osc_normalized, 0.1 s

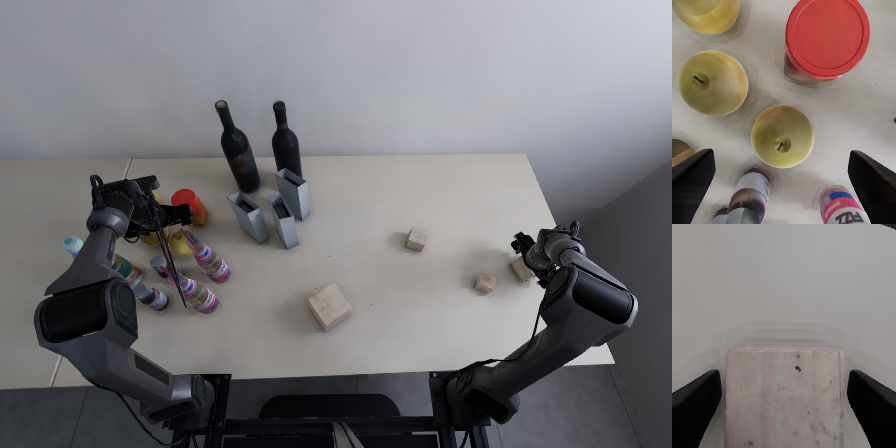R 320 -565 36, 12 -32 -94, -93 -36 0, 91. L 389 420 140, 23 7 -97, 28 -96 0, 99. Camera -3 9 861, 48 -3 -88, -1 -100 2

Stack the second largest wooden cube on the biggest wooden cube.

[0.000, 0.000, 0.000, 0.000, 0.000, 0.000, -0.73, 0.000, -0.002, -0.003, -0.003, -0.004, 0.001, -1.00]
